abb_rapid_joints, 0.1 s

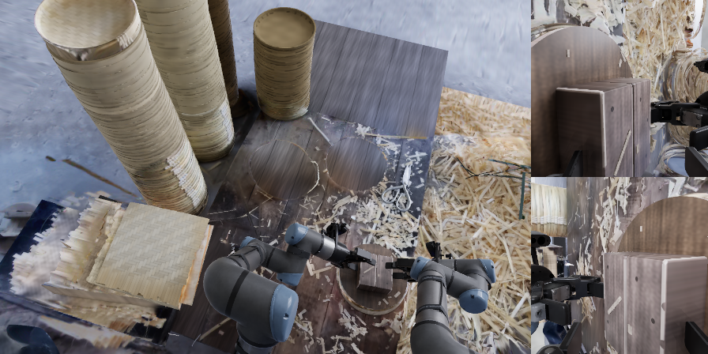R joints -97 -120 -98 -77 147 -29, 560 -225 115, -13 86 -50, 7 -50 -86, 88. L joints -94 -119 -116 -15 32 -24, 550 -147 116, 13 -86 -50, 8 -50 86, 88. Camera -38 14 1502, 50 18 -85, 35 -94 0
T_ROB_R: MoveAbsJ [-96.7,-120.4,-97.6,-76.7,146.7,-28.8], vmax, fine, tool0;
T_ROB_R: g_MoveTo 87.5;
T_ROB_L: MoveAbsJ [-93.8,-118.8,-116.0,-15.0,32.3,-23.9], vmax, fine, tool0;
T_ROB_L: g_MoveTo 87.6;

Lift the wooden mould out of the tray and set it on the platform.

T_ROB_R: MoveAbsJ [-96.3,-120.0,-98.1,-75.8,146.9,-28.1], vmax, fine, tool0;
T_ROB_R: g_MoveTo 87.6;
T_ROB_L: MoveAbsJ [-94.3,-119.3,-115.7,-14.1,32.5,-24.7], vmax, fine, tool0;
